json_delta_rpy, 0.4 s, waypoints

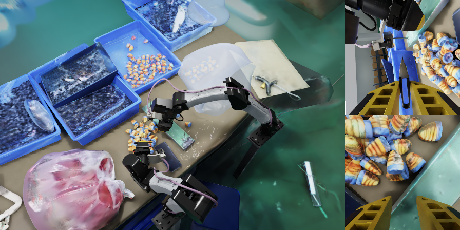R 359 99 52, 26 24 -94, 66 -75 0, 33. L 294 251 139, 73 -61 -31, -26 17 -95, 13. Camera -168 474 1188, 40 -34 -85, -64 -77 0

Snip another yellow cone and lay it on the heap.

{"right": {"position": {"x": -55.2, "y": -97.2, "z": 60.0}, "rotation": {"roll": 1.8, "pitch": -2.5, "yaw": -18.5}, "grip": 0.33}, "left": {"position": {"x": -0.8, "y": 0.7, "z": -0.6}, "rotation": {"roll": 0.3, "pitch": -0.2, "yaw": -0.5}, "grip": 0.11}}
